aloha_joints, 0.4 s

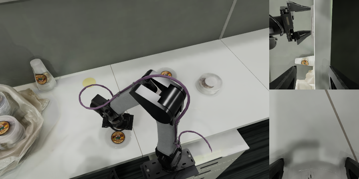R joints 38 98 42 -26 17 62, 251 -79 15, 29 -15 -95, -43 -90 1, 80. L joints -125 157 55 -78 -70 -90, 48 6 3, 97 -26 0, 0 0 -100, 41. Camera -221 4 855, 60 -20 -78, -32 -95 0
[-2.185, 2.746, 0.963, -1.358, -1.216, -1.568, 0.45, 0.660, 1.715, 0.741, -0.458, 0.301, 1.078, 0.89]

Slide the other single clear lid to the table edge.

[-2.185, 2.746, 0.963, -1.358, -1.216, -1.568, 0.45, 0.729, 1.687, 0.703, -0.459, 0.308, 1.124, 0.89]
